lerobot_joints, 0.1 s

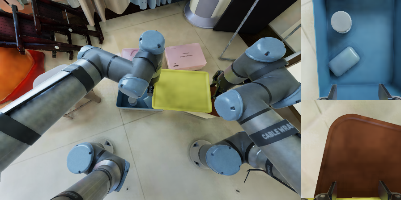R joints -68 -64 -131 -76 90 116, 319 -316 194, 0 -1 -100, -100 7 0, 63. L joints -114 -85 -116 -69 90 250, 340 8 193, 0 0 -100, 100 -6 0, 64. Camera 79 7 766, 31 1 -95, 1 -100 0
{"right_j1.pos": -67.7, "right_j2.pos": -63.7, "right_j3.pos": -130.7, "right_j4.pos": -75.8, "right_j5.pos": 89.6, "right_j6.pos": 115.8, "right_grip.pos": 72, "left_j1.pos": -113.7, "left_j2.pos": -85.2, "left_j3.pos": -115.8, "left_j4.pos": -69.1, "left_j5.pos": 90.1, "left_j6.pos": 249.7, "left_grip.pos": 73}

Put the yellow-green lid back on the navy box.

{"right_j1.pos": -63.6, "right_j2.pos": -64.4, "right_j3.pos": -130.0, "right_j4.pos": -75.4, "right_j5.pos": 89.8, "right_j6.pos": 119.8, "right_grip.pos": 72, "left_j1.pos": -110.6, "left_j2.pos": -83.1, "left_j3.pos": -117.3, "left_j4.pos": -69.5, "left_j5.pos": 89.8, "left_j6.pos": 252.9, "left_grip.pos": 72}
